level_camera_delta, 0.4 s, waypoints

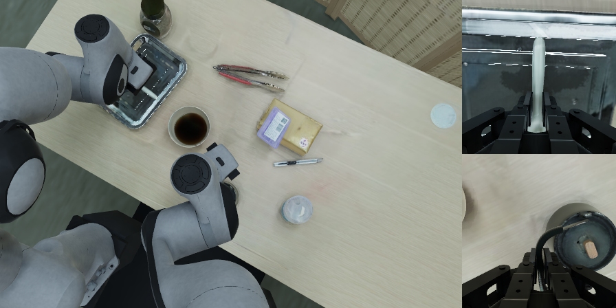R -68 909 34, 0 100 0, 63 0 -78, 7. L -279 974 331, 0 100 0, -59 -1 -81, 11. Camera 1001, 0 99 12, 100 0 0

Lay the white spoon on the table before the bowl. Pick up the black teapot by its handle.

R502484500500500500493 L500475500500498500489
